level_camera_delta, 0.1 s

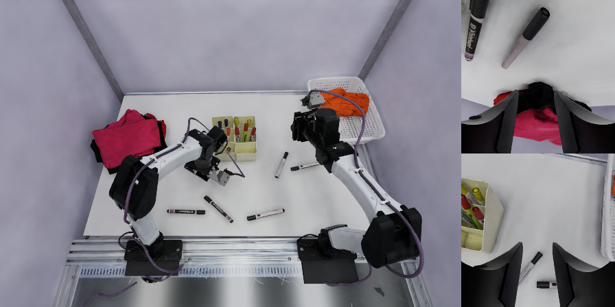R 228 739 546, -21 43 88, 97 0 24, 34. L -158 875 464, -16 97 17, -48 7 -87, 42. Camera 970, -1 86 51, 100 2 0

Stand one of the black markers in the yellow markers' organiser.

R500500500500500500501 L550521517491555504501
